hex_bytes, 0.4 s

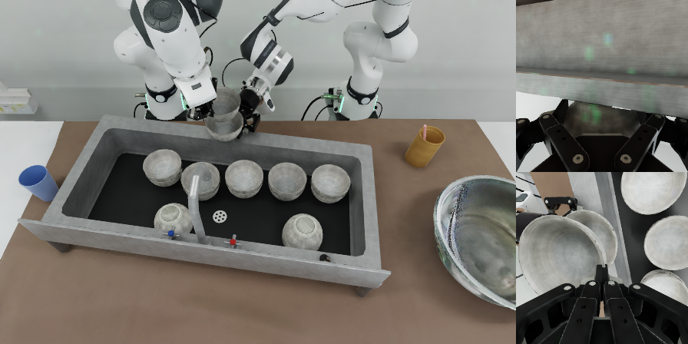R -121 628 648, 12 95 28, -36 30 -88, 3. L -90 759 697, -47 10 -88, 88 2 -47, 86. Camera 895, 1 81 58, 100 -2 0

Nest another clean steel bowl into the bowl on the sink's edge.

8287E783C800800800FFF800800800800800800118
